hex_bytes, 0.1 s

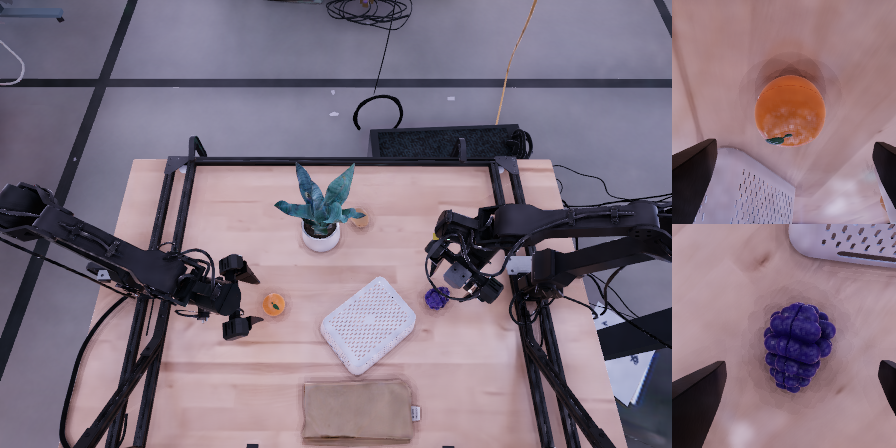R 248 856 245, -28 92 -28, -72 0 70, 79. L -185 853 212, 52 85 10, -18 0 98, 79. Camera 932, -1 91 42, 100 1 0

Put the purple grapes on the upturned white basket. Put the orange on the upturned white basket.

7FB7FA8C68008008000007F17FB8D38027F67FD000
